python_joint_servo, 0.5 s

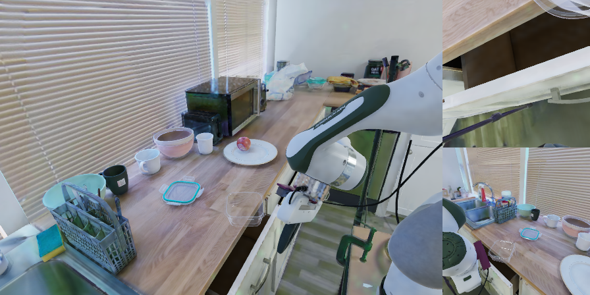R joints -29 -30 8 -174 54 131 -2, 293 -7 250, 23 53 -81, -21 -79 -58, 0. Camera 193 469 813, 44 -77 -46, -88 -47 -5
arm.servo_j([-0.510, -0.521, 0.131, -3.040, 0.944, 2.289, -0.033])
arm.gripper.move(0.000)

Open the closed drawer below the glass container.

arm.servo_j([-0.671, -1.139, 1.059, -3.006, 1.258, 2.005, 0.299])
